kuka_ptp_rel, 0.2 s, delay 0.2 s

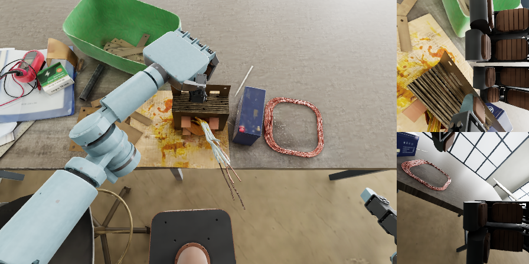R joints 89 -93 33 69 -97 -132 -37, 277 -422 177, 80 0 -60, 0 100 0, 145, tips -79 -43 124, -125 -204 91, -101 -217 86, -14 -82 62, 5 -92 53. L joints -126 -116 -90 32 -99 -21 -50, 572 -44 150, -6 1 -100, 94 -34 -6, 0, tips -70 85 97, -66 99 98, -37 87 75, -12 83 62, 8 92 54. Camera 282 -20 562, 36 -4 -93, -4 -100 2

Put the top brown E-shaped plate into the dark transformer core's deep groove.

L: PTP_REL {A1 -0.46, A2 -0.14, A3 -1.48, A4 -1.56, A5 -1.05, A6 -0.70, A7 2.53}
